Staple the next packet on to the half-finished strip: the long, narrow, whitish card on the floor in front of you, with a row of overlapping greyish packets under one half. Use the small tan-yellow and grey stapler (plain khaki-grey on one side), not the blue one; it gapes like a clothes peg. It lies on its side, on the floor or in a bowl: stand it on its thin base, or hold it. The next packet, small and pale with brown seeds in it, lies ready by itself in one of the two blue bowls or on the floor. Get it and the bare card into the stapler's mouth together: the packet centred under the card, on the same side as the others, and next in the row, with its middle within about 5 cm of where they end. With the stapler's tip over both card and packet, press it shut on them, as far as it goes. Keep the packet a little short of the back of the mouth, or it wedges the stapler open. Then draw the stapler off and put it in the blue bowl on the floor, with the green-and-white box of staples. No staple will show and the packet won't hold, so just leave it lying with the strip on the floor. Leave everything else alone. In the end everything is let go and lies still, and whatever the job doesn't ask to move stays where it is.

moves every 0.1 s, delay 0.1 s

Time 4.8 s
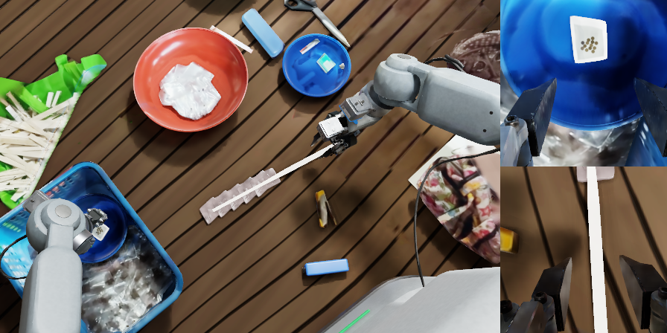C576 R541786334455586476453500588037e633676302 L408780286489599510563499578055e434665199

R502511503 L500516500e497492514
R501509503 L496511499
R501507503 L497509501
R501506502 L499508501
R501505502 L500508501e499495510
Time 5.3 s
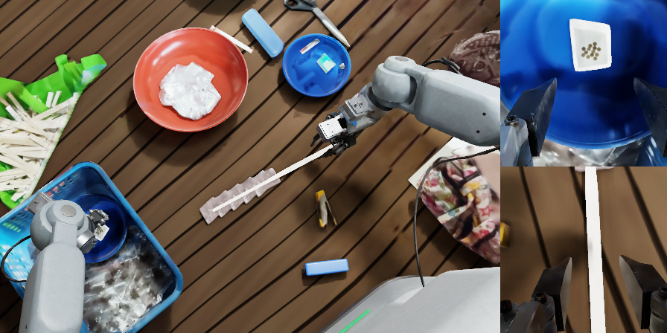C576 R541790334456586476452499588037e631677302 L407786287489599510563499578055e434663204

R501505502 L500509500e498493511
R501506502 L498508500499502500500
R501504502 L499505501
R501502501 L500502500
hold
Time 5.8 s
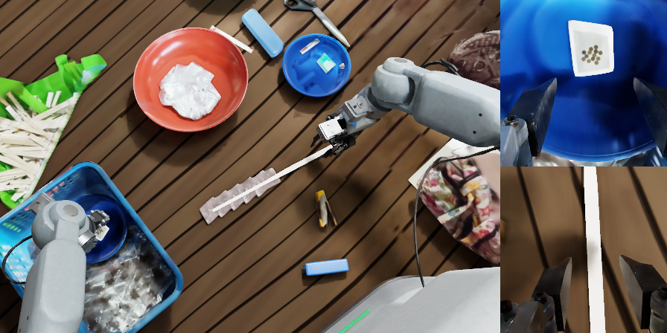C576 R541792335456586476452499588037e630678302 L406789287489599509563499577055e434662207

hold
hold
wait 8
R500510500 L500511499
R500520500 L500523499
R501522499 L499528496
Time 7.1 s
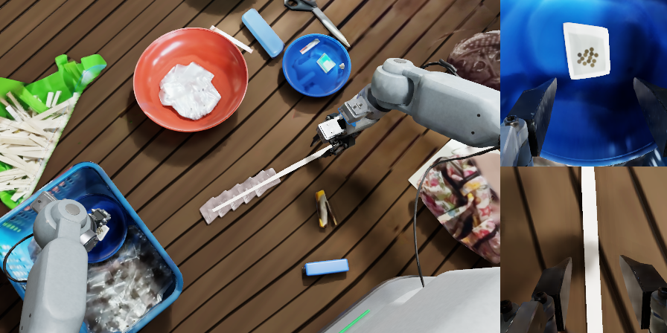C576 R541796335455586477451499587037e629679302 L408792288490599510564499576055e436664209

R502519500 L496525493
R502514501 L495518494
R501511500 L497514496
R501506501500500499471 L498508497500499501473e501498507
R500502501500500499471 L498504497500499501473e498496504
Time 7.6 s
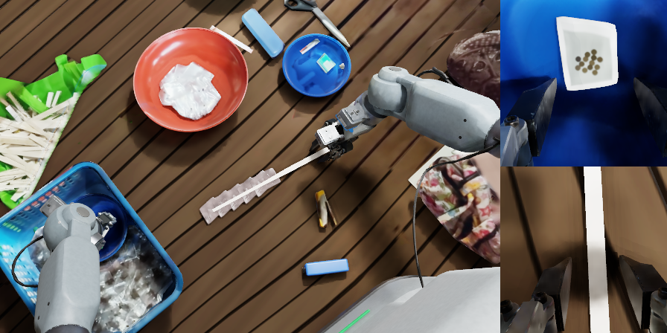C576 R542802335456587477452499587028e624682301 L408801287490599510563499577048e439667213

R499500501500500500480 L496500498500500501481
L497499500500500500494
L497499500500500500494
L497499500500499500494
R500500500499500500504 L499500500500499500504
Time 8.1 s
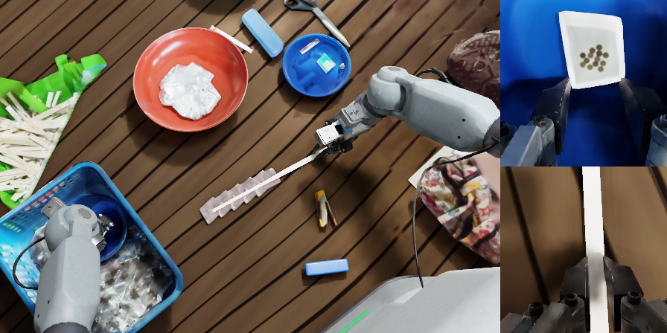C576 R541802335456587477452499588012e625682301 L407801286489599509564500577035e438666213

hold
R498487499503500496500 L500481500
R496473497505500491500 L500462500
R491463495506499491500 L500450505
R488463494506499491500 L505450508
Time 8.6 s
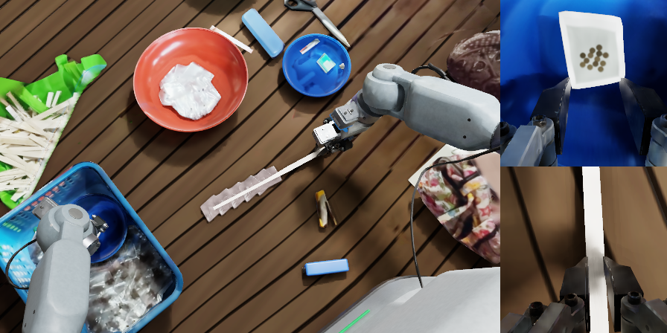C576 R541794335466592482453500588012e628679303 L405789285488599508562501578035e434661208

R491465493505498491500 L507451507
R489464494505498491500 L504451504
R492477498504499495500 L503462504
R494490498 L503475504e491481496
R502500499 L504484502e493483500
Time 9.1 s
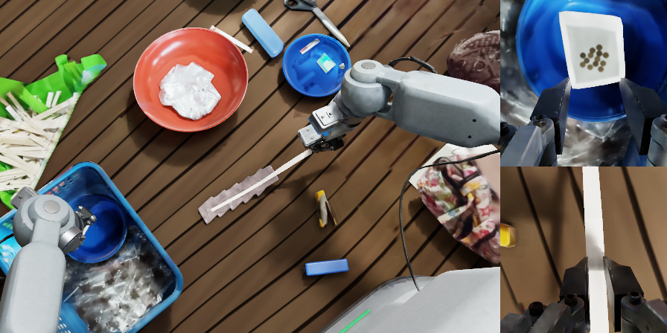C576 R538782333477597488452499588012e630675305 L407770286490599509563499578035e427652200

R503500500 L500488500
R502500500 L500491499
L501492499
L500492499
L501492500e495486501
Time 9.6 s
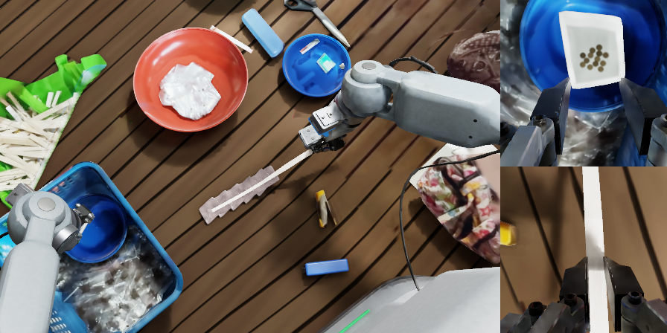C576 R538782333477597488452499588012e630675305 L407765286489599509563500578035e426647200

L501491500e495485502
R500500500500500500490 L499494499
L499498499
R500500500500500500504
hold
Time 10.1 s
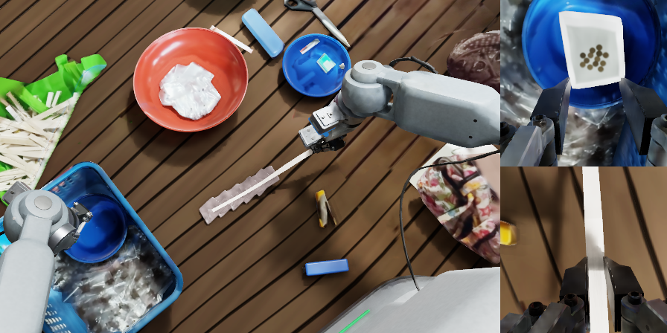C576 R538782333477597488452499588012e630675306 L407763287489599509563500577035e424643200

hold
L515500502501502498500
L530500506503503496500
L540500509504504495500
R500500500500500500490 L526501505502503497500
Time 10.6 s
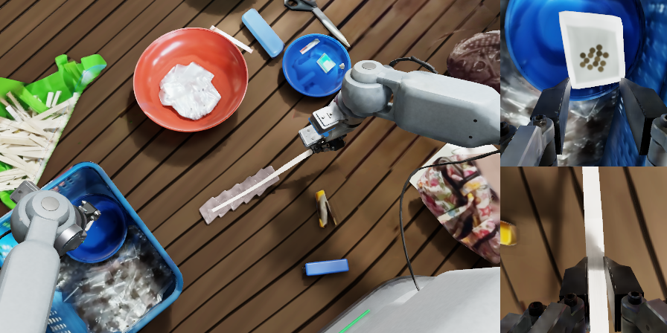C576 R538782333477597488452499588012e630675305 L415763289493599513566495575035e424644199

R500500500500500500504 L525500505502503497500
L531500507503503496500
L540500509504504495500e499498500
R500500500500500500490 L526500505503502497500e499495502
L524500504502503497500
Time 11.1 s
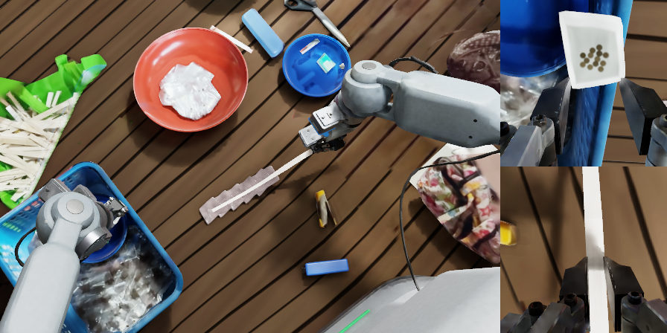C576 R538782333477597488452499588012e630675305 L429763292499598518569488572035e424644199

R500500500500500500504 L530499507503503496500
L538500509503504495500
L527501505502503497500
L527502505503502497500
R500500500500500500490 L532503506503503496500
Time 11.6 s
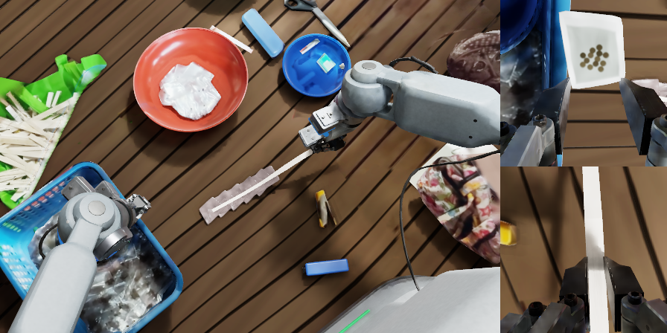C576 R538782333477597488452499588012e630675305 L441762295505597522571481568035e425644200

R500500500500500500504 L540504506503504494500
L525502505502503497500
L524505503502502497500
R500500500500500500490 L531509504503503496500
L541512503503504495500
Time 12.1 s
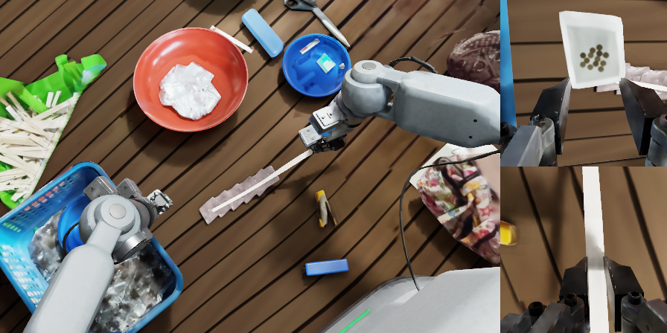C576 R538782333477597488452499588012e630675305 L456765298513596526572473563035e426647201

R500500500500500500504 L526507501502502497500
L524508500502502497500
L529512502503503497500
R500500500500500500490 L539515501503504495500
L526510499501502497500
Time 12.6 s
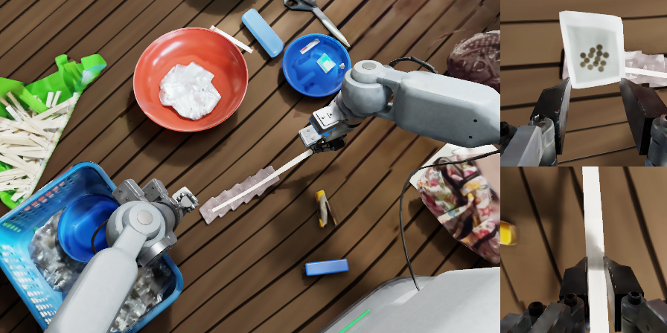C576 R538782333477597488452499588012e630675305 L471769299520593531574465558035e428652202

R500500500500500500504 L523510499501502497500
L530511502503503496500
L538515501503504496500
R500500500500500500490 L522511498501502498500
L522510500501502497500
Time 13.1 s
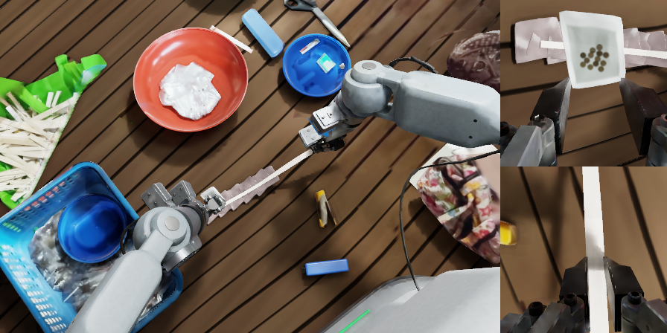C576 R538782333477597488452499588012e630675305 L484774300526591533574459553035e431658205

R500500500500500500504 L527512502503502496500
L537516501503503495500e513522502
L523512498501502497500e509516499
R500500500500500500490 L522508501501502497500
L527508506503502497500
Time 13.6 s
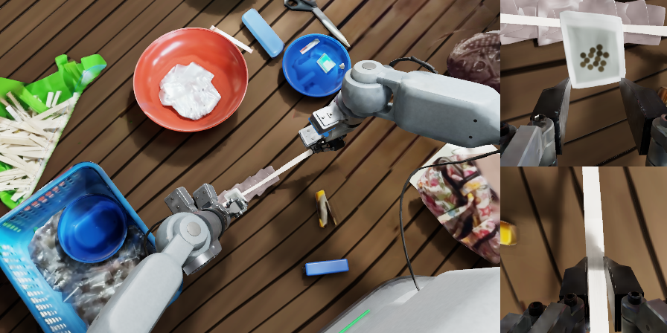C576 R538782333477597488452499588012e630675305 L496779301533588535574453548035e435664206

R500500500500500500504 L538512505503503496500
L523509500501502497500
L521507502
R500500500500500500490 L526506507
L540506509501501499500e520521509
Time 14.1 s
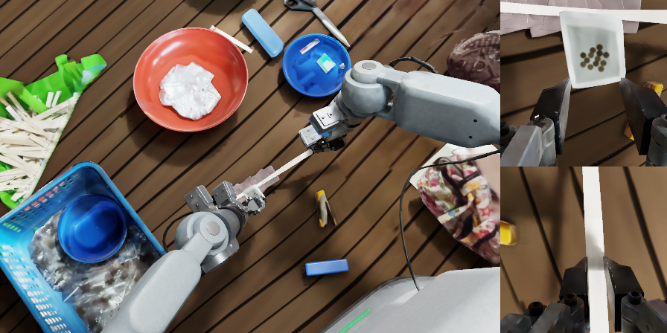C576 R538782333477597488452499588012e630675305 L510782304537585537573449545035e440669210

R500500500500500500504 L524504505e513515502
L521503505
L525502511
R500500500500500500490 L539501513
L523502507
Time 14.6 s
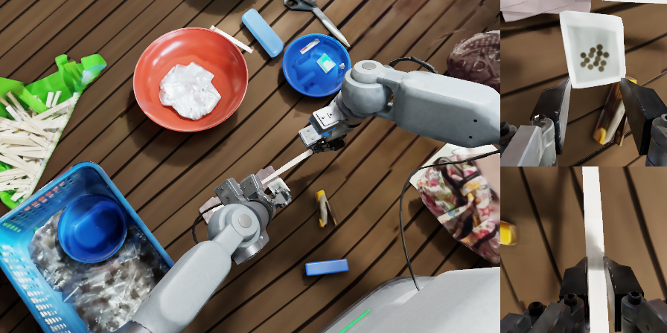C576 R538782333477597488452499588012e630675305 L525783309537585537574448544035e448676216

R500500500500500500504 L517510509
L517517513
L524517514e526518511
R500500500500500500490 L514514508e520514504
L501509509
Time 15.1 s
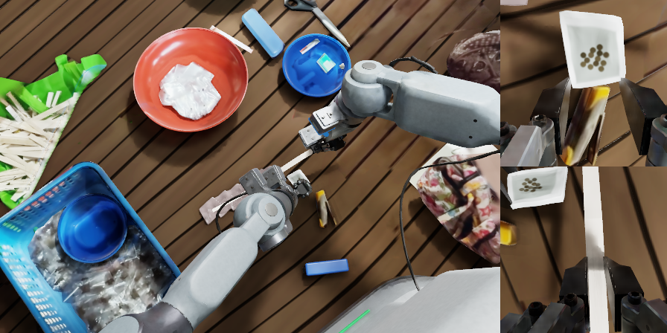C576 R538782333477597488452499588012e630675305 L535789314538585537573448544035e456681222

R500500500500500500504 L493503513
L492500514
L494499510
R500500500500500500490 L496500507
L497500507
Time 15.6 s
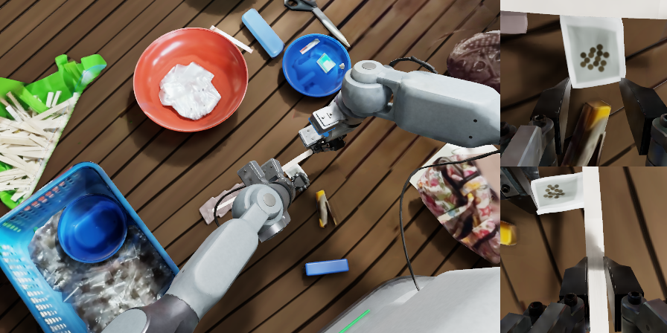C576 R538782333477597488452499588012e630675305 L532790318537585537573449544035e459682224

R500500500500500500504 L496499509
L496499509
L496499508
R500500500500500500490 L496499508e504503500
L497499505e503503499
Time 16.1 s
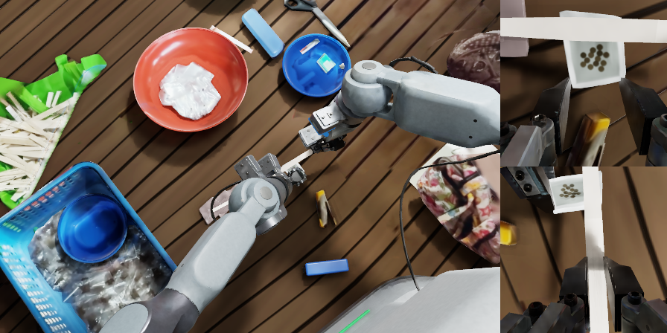C576 R538782333477597488452499588012e630675305 L530789322537585537574449544035e459681225

R500500500500500500504 L500501502
L501502499
L501501499
R500500500500500500490 L502501499
L502501499
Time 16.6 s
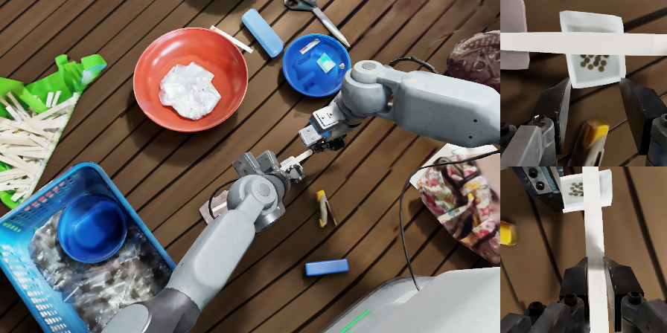C576 R538782333477597488452499588012e630675305 L530789323537585537573449544035e460682225

R500500500500500500504
hold
hold
R500500500500500500490
L497499499
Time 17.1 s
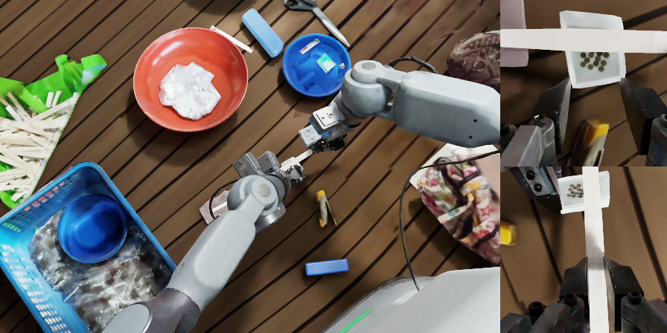C576 R538782333477597488452499588012e630675305 L530790322537585537573448544035e460682225

R500500500500500500504 L494498499
L491498498
L491496499
R500500500500500500521 L494496501
R500500500500500500521 L498497502
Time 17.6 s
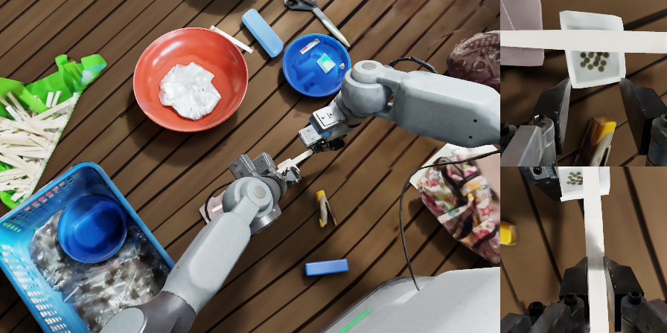C576 R538782333477597488452499588016e630675305 L527789321537585537573449545035e459681224

R500500500500500500516 L500498502
L500498501
L500498501
hold
hold
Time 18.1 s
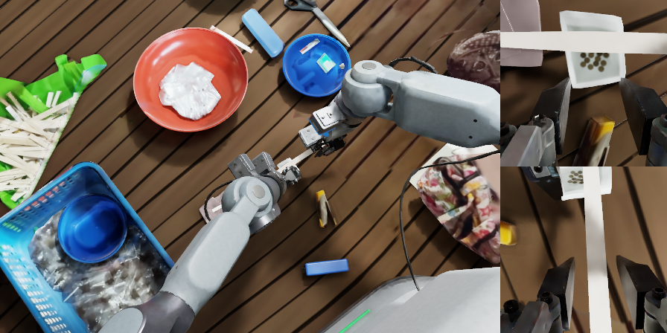C576 R538782333477597488452499588032e631675305 L528789322538585537573448544035e458681224

R503485499500503500500
R506471499499507501500
R503472500500506501500
R504485493500510504500
R505493484499515508500
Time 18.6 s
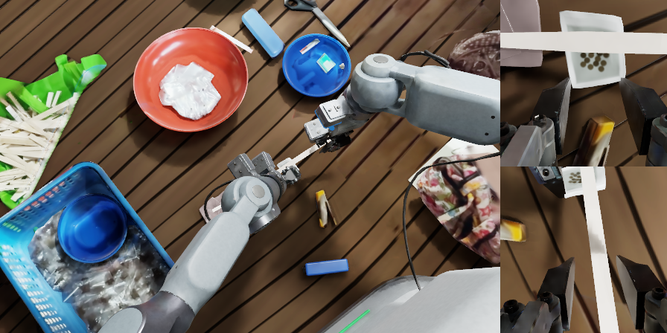C576 R539773333473596491462498593032e638672302 L527789322538585537573448544035e458681224

R512498480499517509500
R510498479499517509500
R510499478499517509500
R510499479499517509500e526501453
R508501480498518507520e519505455
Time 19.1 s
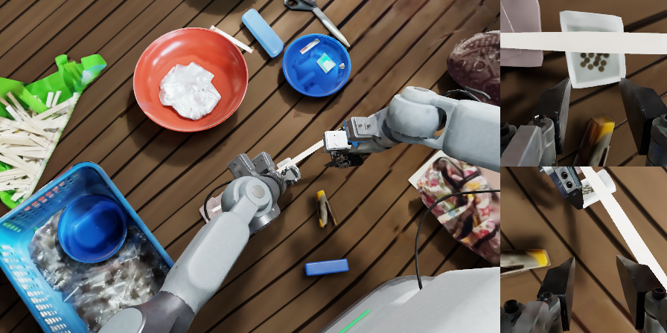C576 R545773324457590501493496600032e650672286 L527789322537585537573448544035e458681224

R505502480497519505520
R504503483496519501515 L499499500501500498500
R503504483494519500500 L499497499501500497500
R501504485494519500500 L497497498501500497500
R502506485494520499500 L501494499502500496500
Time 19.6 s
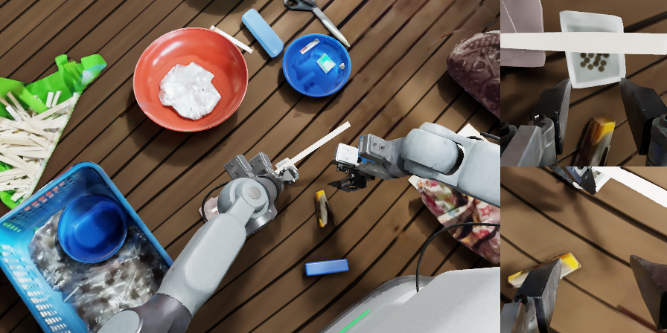C576 R547775315456589509529505596052e655675270 L526788322540583538572446544035e457681223

R504507484495518498500e506487518 L500495499502500496500
R502507484495517498500 L500495499502500496500
R499507483494518499500 L501496498502500496500
R499507484494518499500 L501496497502501497500
R500507485495518499500 L502498497
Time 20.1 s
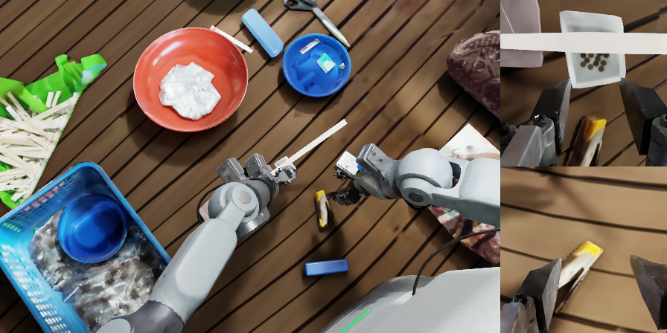C576 R548778308463592514559512580052e655675269 L525785321544580541568440542035e455680220

R500507487495519499500 L502499499e502504495
R499508488495519496500e487516484 L503500499e503504496
R498509490495518493500e483517493 L503500499
R494508492496516493500 L502501499
R493508492496517493500 L502500499
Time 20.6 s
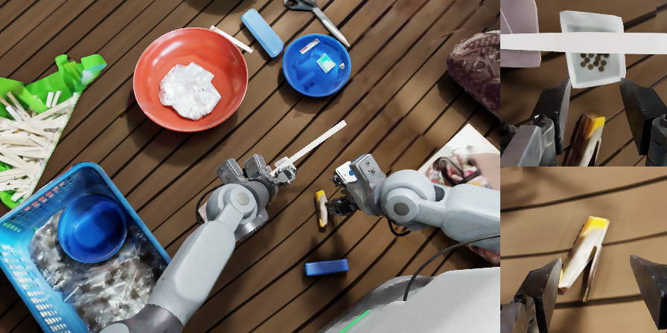C576 R548783303476596516582511556052e648682261 L526785321545579541569440541035e455681219

R496506495497511495500e485512500 L502500499
R496505499498509496500e488508509
R500506501498510494500
R496507495497511495500
R496506496497511496500e484510506
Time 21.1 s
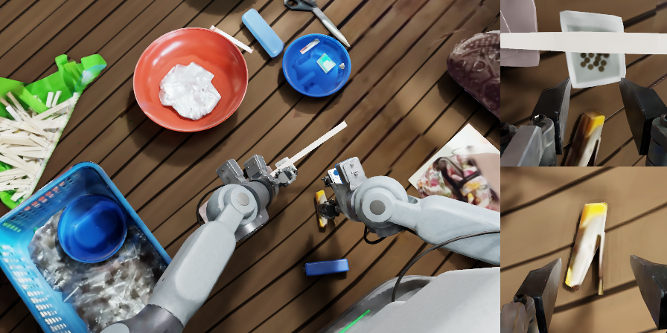C576 R547786300489598514593505538052e639690258 L526785321545579541568440541035e455681219

R497507498498511495500e486507514
R498506500498510494500
R497505497498507496500
R498503499499503499500e496501510
Re502498513
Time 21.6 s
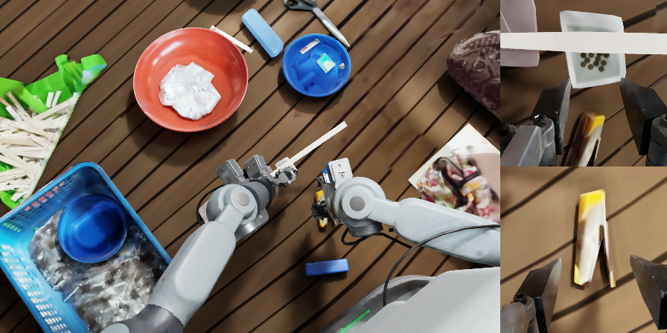C576 R546788298497599511597500524052e632694259 L526785321545579541568440541035e455681219

R501500503
hold
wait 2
R499510498
R499519495
R501520493
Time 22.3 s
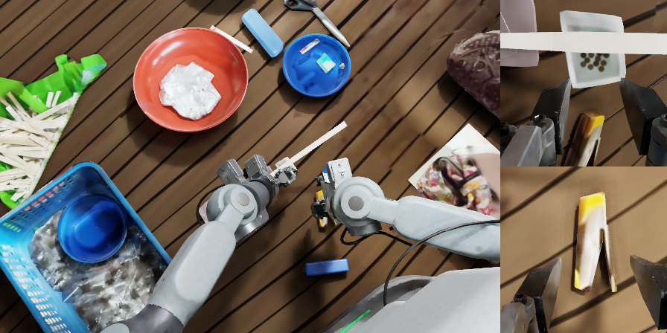C576 R546791298497599512597500524052e632693263 L526785321545579541568440541035e455681219

R501516496e500498516
R500513499e501497520
R502511501
R502508499
R502507500
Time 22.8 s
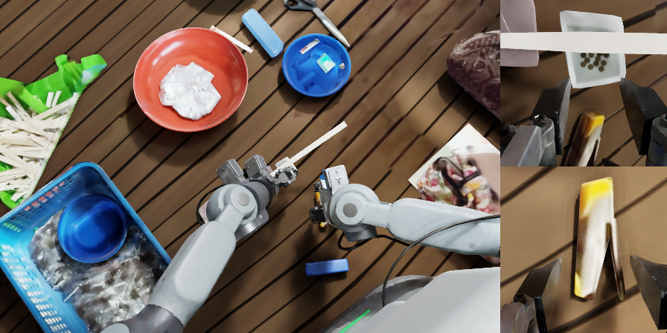C576 R546798297498599512597500524052e632693267 L526785321545579541568440541035e455681219

R500507500
R500508500e499499511
R499508499e499498512
R501506502
R501503500500500500479
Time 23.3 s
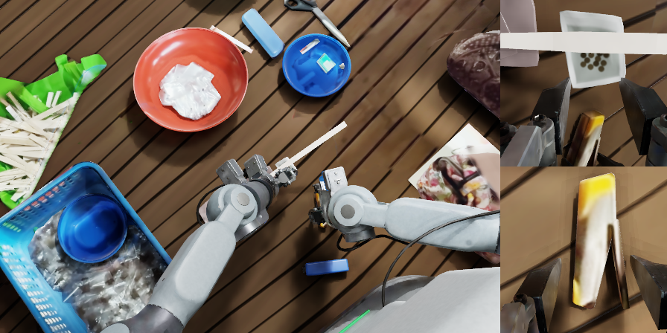C576 R546801297498599512597500524052e631693269 L526785321545579541568440541035e455681219

R501501500500500500479
R501500500500500500485
hold
hold
hold
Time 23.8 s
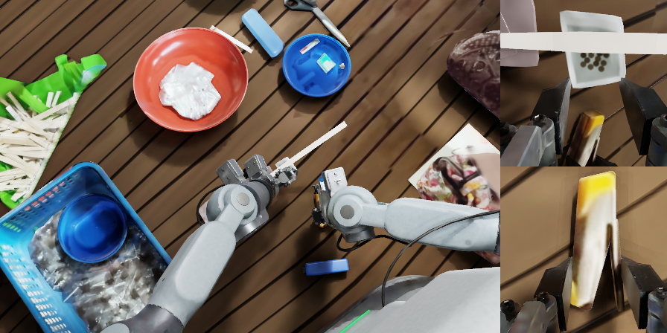C576 R546801297497599512597500524035e634691270 L526785321545579541568440541035e455681219

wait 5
R500480501500500501500
R501460503500499503500
R499446510501497510500
R500443514501495515500
R504442516501494516500
R503441517501494516500e546446525
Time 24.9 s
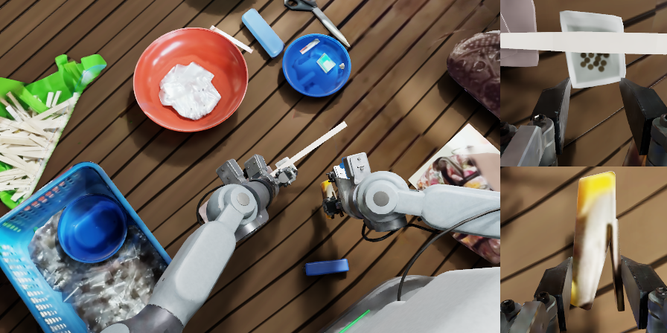C576 R548778302480597511594516529035e647680275 L526785321545579541568440541035e455681219

R496448524500494516500e535448530
R490454532500494516500
R485472534499495511500
R483488533497496506500
R479495534497497505500e486501526
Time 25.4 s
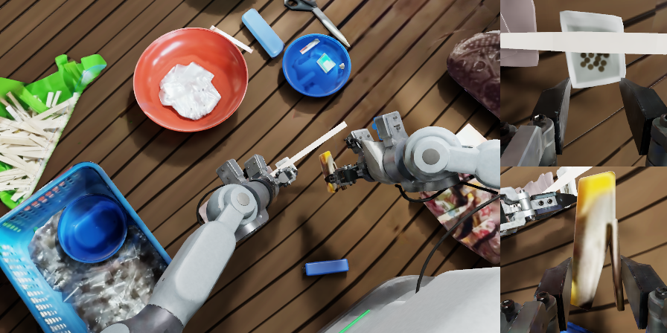C576 R543760314459591504585537537035e658663286 L526785321545579541568440541035e455681219

R487496526499499503500e491494524
R489499524499499502500
R483500525497498504500
R478498534497498505500e481504523
R487499524499499503500e487495523
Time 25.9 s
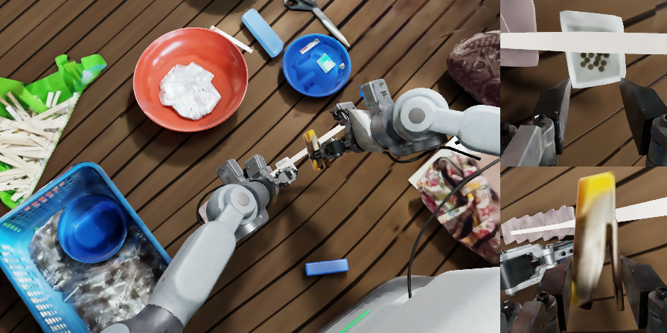C576 R534759327452588499581545537035e651664295 L526785321545579541568440541035e455681219

R488500524499498502500
R483501525497497503500
R477499534497498505500e476505521
R486500524498499503500e485495521
R486509518497497503500
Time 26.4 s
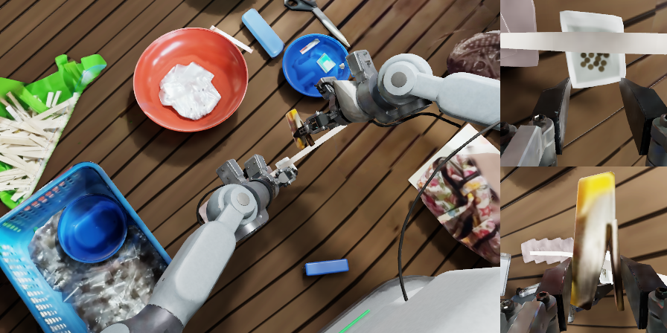C576 R527758339447585494577551539035e642665305 L526785321545579541568440541035e455681219

R479517515495495505500
R475520518495495506500
R481525511496495505500
R483530501495495505500
R483534494494494505500e463509514
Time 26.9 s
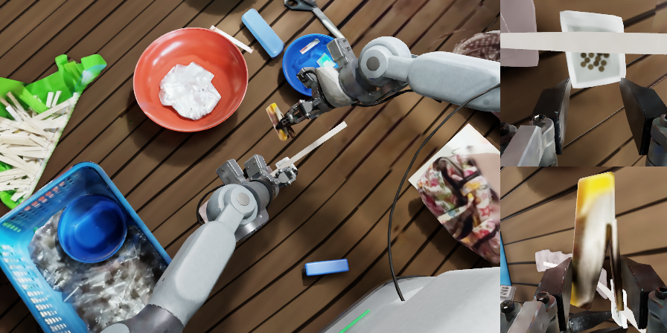C576 R516768342439577481566563541035e629665315 L526785321545579541568440541035e455681219

R490522499497496502500
R494520501497498502500
R491520497496497504500
R491523493495497504500e469505509
R494518498496498503500e471500510
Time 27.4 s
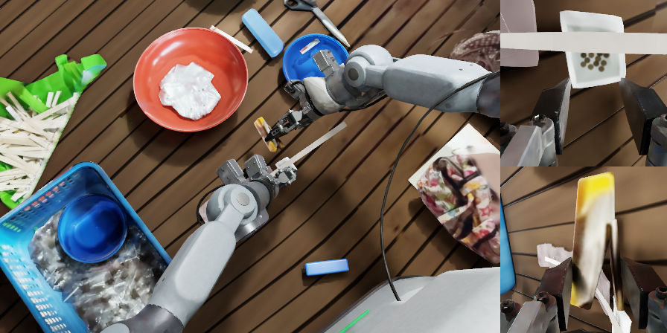C576 R510779338435570470558571539035e616669319 L526785321545579541568440541035e455681219

R497514502498498501500
R499511499497499501500
R500508497495500502500
R503508498494500502500
R503508498495500502500e481500504
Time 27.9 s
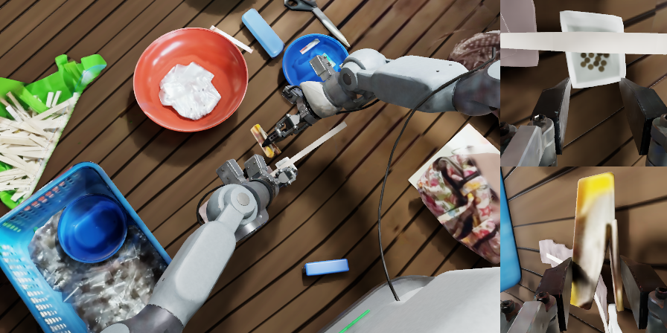C576 R510784337433565464555576535035e606671320 L526785321545579541568440541035e455681219

R502507498495501501500e481499504
R503508498496500501500
R501506498497500501500
R501504500
hold
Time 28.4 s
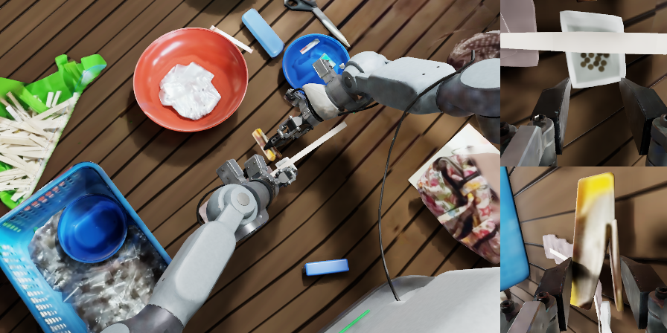C576 R511786336431561461553579530035e600672320 L526785321545579541568440541035e455681219

hold
R499500498
R499500498
R499500498
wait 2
R503500493498497499500
R505499489496495498500
R503499494497496499500
R505500497499496498500
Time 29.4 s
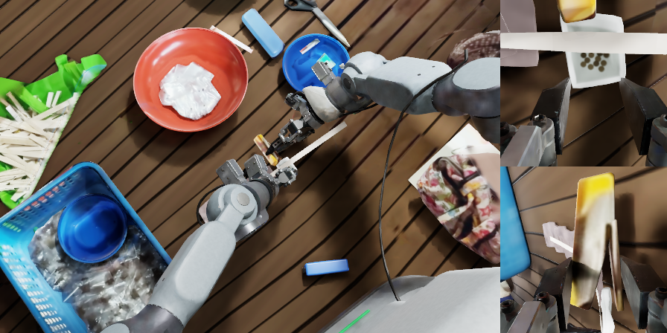C576 R511786332434560454552580529035e597671321 L526785321545579541568440541035e455681219

R506501496499497498500
R505500495499496498500
R502499497
R503499499499498499500
R503499497498497499500
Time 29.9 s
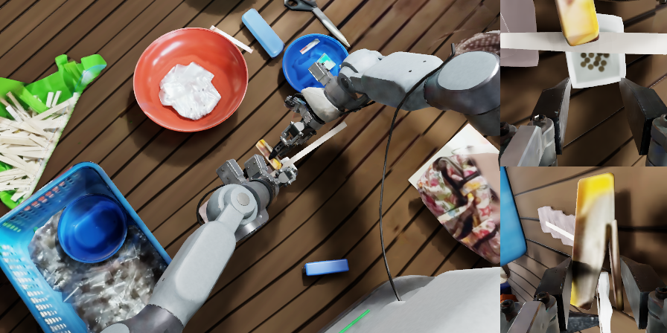C576 R514786329437560450553580529035e592669323 L526785321545579541568440541035e455681219

R504501496498496499500
R503501499
R504502503
R501499504
R500499504
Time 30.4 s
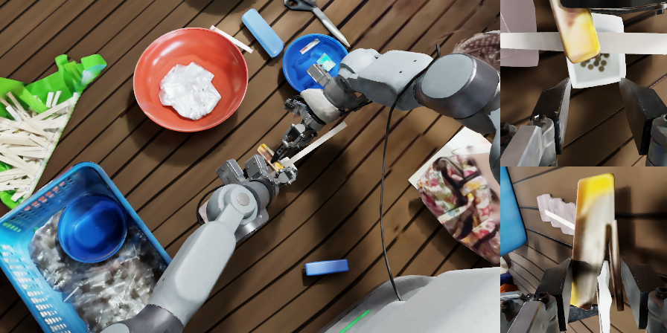C576 R515786327440559446553580529035e587669323 L526785321545579541568440541035e455681219

R500499504
R500499503
hold
hold
hold
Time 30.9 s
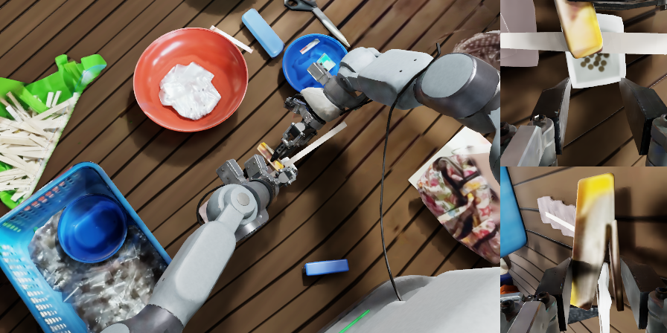C576 R515786328440559447553580529035e588669323 L526785321545579541568440541035e455681219

hold
R500500500501500500466
R500500500501500500466
R501500500500500499472
R500500500500500500472
R500500500500500500472
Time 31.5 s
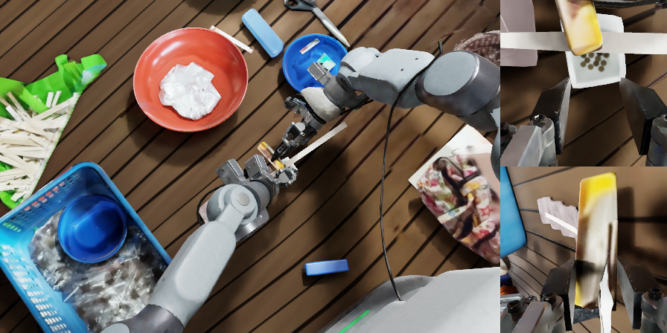C576 R515786328440560447553580530029e588668324 L526785321545579541568440541035e455681219

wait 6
R500500500500500500508
hold
hold
hold
hold
R494501510504505501500
R488501520507510502500
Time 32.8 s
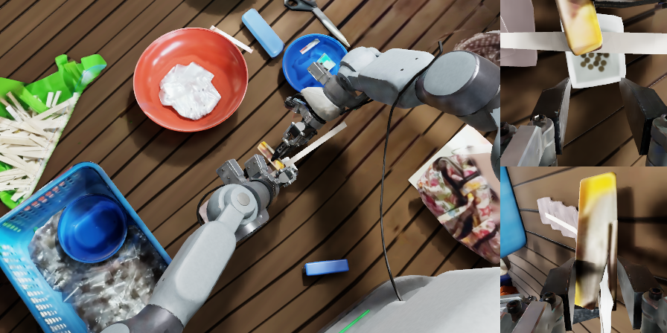C576 R514787330438561450554579530030e590666325 L526785321545579541568440541035e455681219

R490496525511510499500
R492492527513508495500
R498482525511503493500
R505479522509499491500
R508482520507499492500e506468515
